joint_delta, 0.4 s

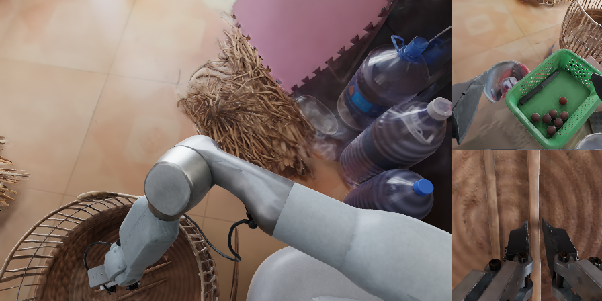R joints 24 70 -108 68 123 -22 8, 551 -109 175, 21 19 -96, 47 -88 -7, 13. L joints 143 -32 -138 -90 -50 34 79, 305 574 723, 71 -39 -59, -48 -88 -1, 92. Camera 252 -195 1189, 4 -35 -93, -99 -12 0

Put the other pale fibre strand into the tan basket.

R501523468481524511482487
